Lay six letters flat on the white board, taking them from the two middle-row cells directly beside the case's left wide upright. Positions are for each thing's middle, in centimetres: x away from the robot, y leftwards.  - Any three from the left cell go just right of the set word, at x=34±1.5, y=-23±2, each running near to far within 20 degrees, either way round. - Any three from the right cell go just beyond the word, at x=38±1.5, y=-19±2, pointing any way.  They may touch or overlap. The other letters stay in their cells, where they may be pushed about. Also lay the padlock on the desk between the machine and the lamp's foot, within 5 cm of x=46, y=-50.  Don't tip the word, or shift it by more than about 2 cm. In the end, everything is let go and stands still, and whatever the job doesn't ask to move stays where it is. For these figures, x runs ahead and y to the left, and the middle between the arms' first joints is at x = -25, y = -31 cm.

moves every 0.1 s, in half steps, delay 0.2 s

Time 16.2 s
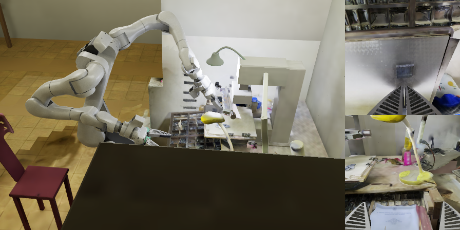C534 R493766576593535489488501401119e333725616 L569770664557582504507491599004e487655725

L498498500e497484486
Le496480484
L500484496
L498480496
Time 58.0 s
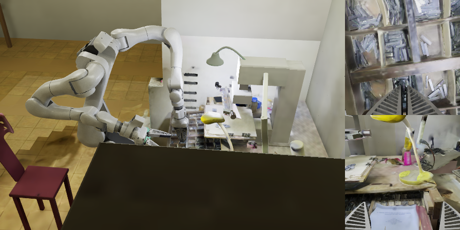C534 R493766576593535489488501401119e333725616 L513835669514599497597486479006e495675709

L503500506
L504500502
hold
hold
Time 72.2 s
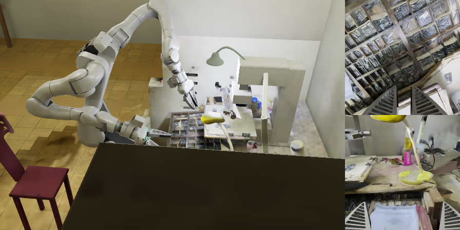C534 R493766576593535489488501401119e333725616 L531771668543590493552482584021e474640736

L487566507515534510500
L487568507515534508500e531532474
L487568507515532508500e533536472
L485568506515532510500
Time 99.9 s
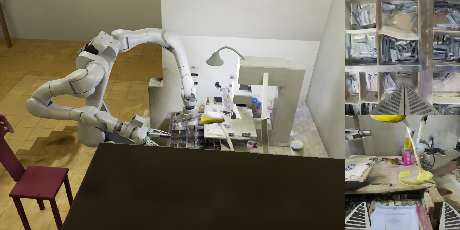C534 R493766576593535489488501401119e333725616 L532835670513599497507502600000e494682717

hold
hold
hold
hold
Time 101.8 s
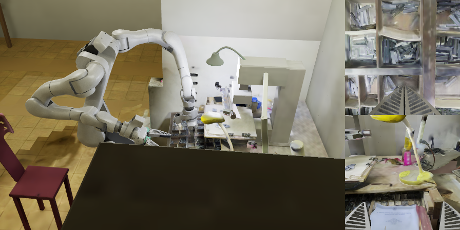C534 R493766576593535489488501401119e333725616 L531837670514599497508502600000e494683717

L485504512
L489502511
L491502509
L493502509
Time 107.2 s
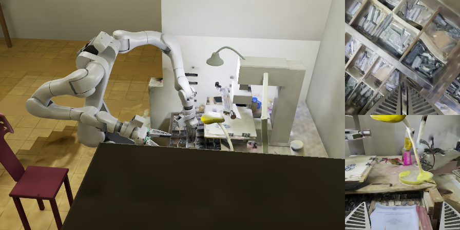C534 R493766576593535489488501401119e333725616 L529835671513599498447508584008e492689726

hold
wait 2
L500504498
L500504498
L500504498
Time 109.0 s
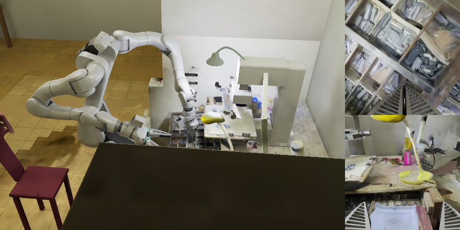C534 R493766576593535489488501401119e333725616 L529837671513599498447508584002e493690726

L498490498
L496472498
L498456502
L500440502
L498430500
L500424500
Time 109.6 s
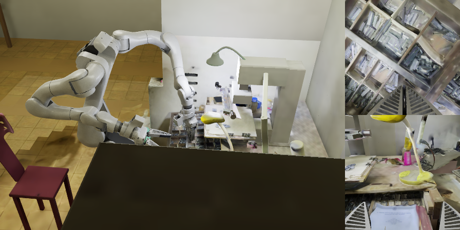C534 R493766576593535489488501401119e333725616 L527832671512599498448508585002e492687728

L500422498
L504450498
L508478497
L504494500e499506506
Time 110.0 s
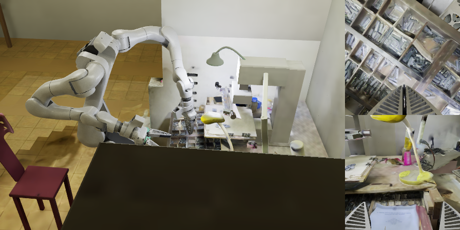C534 R493766576593535489488501401119e333725616 L526819671512599498448508585002e490679732

L502496500e499506506
hold
hold
hold
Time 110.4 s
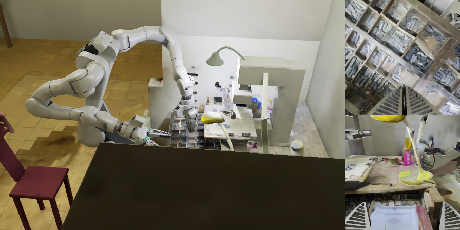C534 R493766576593535489488501401119e333725616 L527817671513599498447509585002e490678733

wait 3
L494472501503514492498
L490444501506528483498
L498412498506532479498
L508396497506530479498
L516386496506526479498
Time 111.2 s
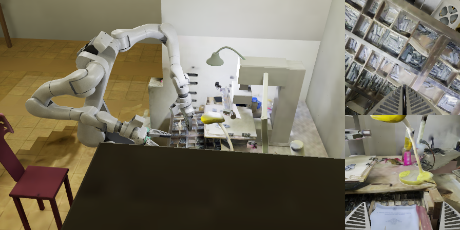C534 R493766576593535489488501401119e333725616 L524811671519598499459509591002e488674735

L518382496506526479498
L520380496506526477498
L522378496506524477498
L534384496508524479498
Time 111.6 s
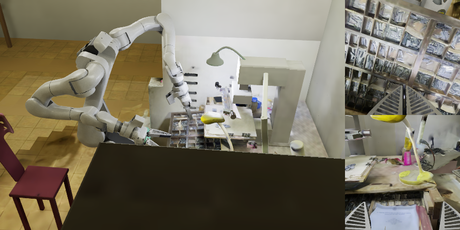C534 R493766576593535489488501401119e333725616 L526790671533594499479509597002e483661740

L546388495510526477498
L559414492510520481498
L567442491510514485498e491452469
L570458492511512487498e498456460
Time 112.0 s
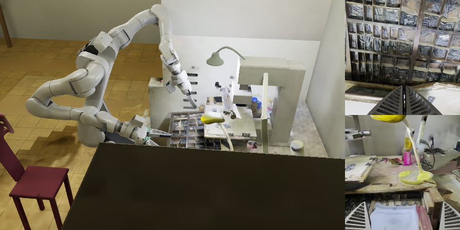C534 R493766576593535489488501401119e333725616 L533769670546589497496505600002e476650743

L572474492509508489498
L576490492509506493498
L575500490509506493498
L543502491506504495498
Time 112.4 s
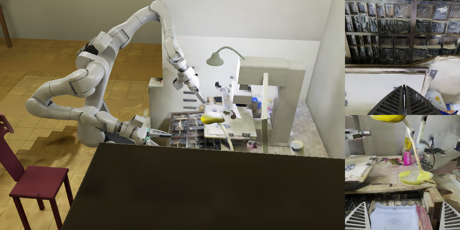C534 R493766576593535489488501401119e333725616 L547762669553585500503498600002e476644737

L541506492504502498498
L561506489506504495498e517498452
L567508491508504495498e520500447
L551522492508502497498
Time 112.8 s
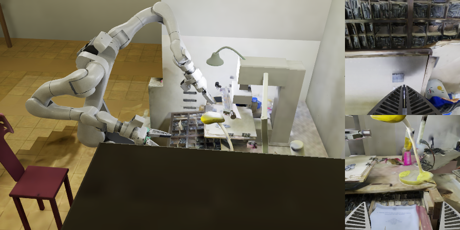C534 R493766576593535489488501401119e333725616 L558762667556583502505494600002e479644730

L537536492
L519530494
L508518497
L506514497
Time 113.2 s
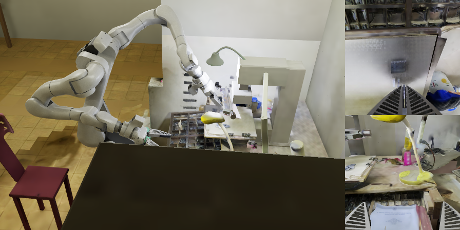C534 R493766576593535489488501401119e333725616 L568766666557582505506490599002e483646722

L504512500
L500510500
L500504498500502500514
L502502498500502500505
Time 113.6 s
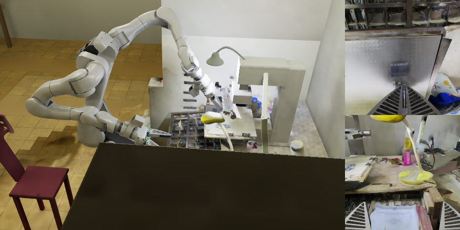C534 R493766576593535489488501401119e333725616 L569769666557582505506490599002e484648721

hold
hold
L500500500500500500507
L500500500500500500507
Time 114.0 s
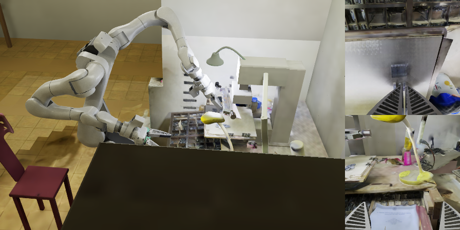C534 R493766576593535489488501401119e333725616 L569769666557582504506490599003e485648721

L498492500500500500505
L498486500
L492466501500500500513
L486450500500500500513
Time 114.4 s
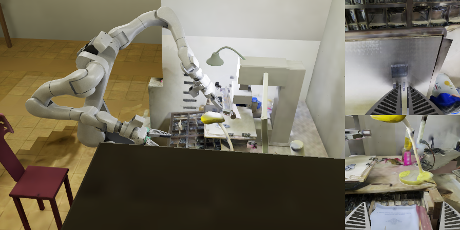C534 R493766576593535489488501401119e333725616 L569769666557582504506490599010e484648721

L492462499500500498507
L498484498
L500494498
L502494500
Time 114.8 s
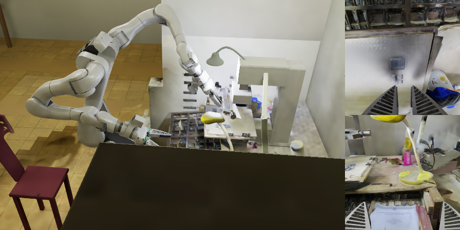C534 R493766576593535489488501401119e333725616 L567763666557582505506490599022e482645723

L502494500
L502494500
L502494498
L502494498
L502496500
L502496500
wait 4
L470496505498500502500
L441494512494502505500
L429494518495502507500
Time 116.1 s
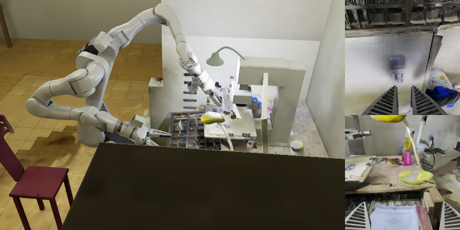C534 R493766576593535489488501401119e333725616 L566763666557582504507490599022e481644724

L453494513
L451496513496500502500
L437498517494500505500
L431496517495500507500
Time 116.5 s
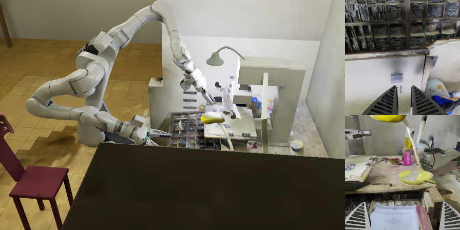C534 R493766576593535489488501401119e333725616 L554762669554584501508493599022e477642732

L455494513
L455510515497500506500
L444526518495500509500
L438532519495502511500
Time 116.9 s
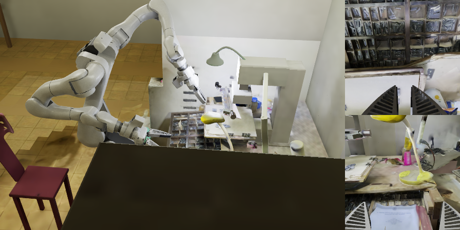C534 R493766576593535489488501401119e333725616 L543762672551586499509496600022e473641739

L459520510497502506500e488498515
L473534511499500508500e500504502
L477552513499500510500
L472570517500500514500
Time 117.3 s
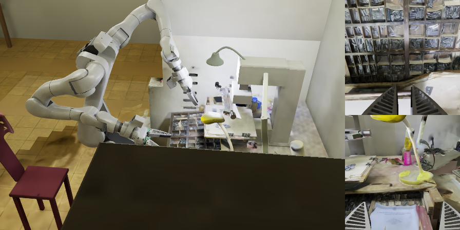C534 R493766576593535489488501401119e333725616 L533768675546589497509499600022e470643745

L477550513501500510500
L487552511501500510500
L489568511501500512500
L488580515502500514500
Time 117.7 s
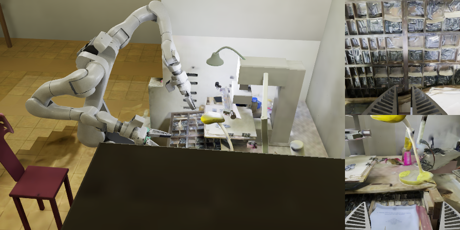C534 R493766576593535489488501401119e333725616 L529778678540592496509500600022e473647744

L489556511501502510500
L489556511503502510500
L489568513503500512500
L486580516502500516500e529548489
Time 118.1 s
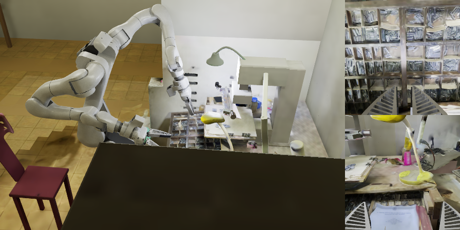C534 R493766576593535489488501401119e333725616 L528790680533594497509500600022e477652742

L487560511501500512500e520540496
L491560511499500510500
L497568510497500510500
L495574513497500512500
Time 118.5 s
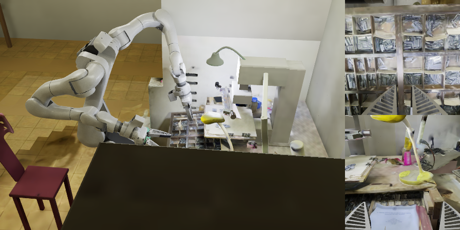C534 R493766576593535489488501401119e333725616 L527802682526597497509500600022e482659740

L493558513499500510500
L495550511499500508500
L499546508499500508500
L499542508499500508500
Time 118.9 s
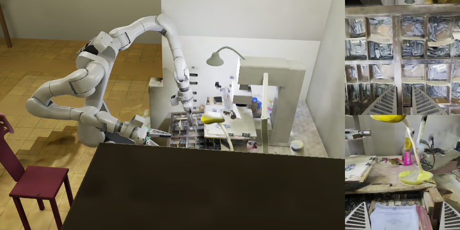C534 R493766576593535489488501401119e333725616 L528813684520598495509503600022e485665738

L498534504497500506500e506528499
L498528502e504524504
L497526506498500504500
L496520502
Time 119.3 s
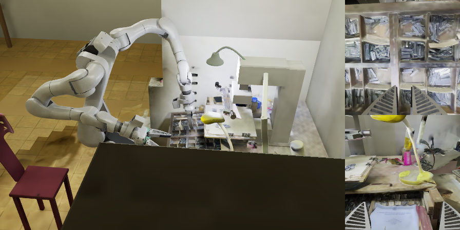C534 R493766576593535489488501401119e333725616 L529820685516598493508505600022e487669737

L498516500498500504500
L498516500
L498516500
L496514500
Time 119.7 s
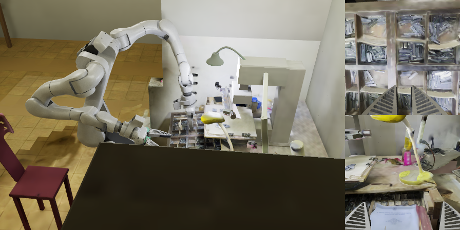C534 R493766576593535489488501401119e333725616 L529823686514599493508506599022e488672736

L496510500
L498506498
L498506498
L498504498
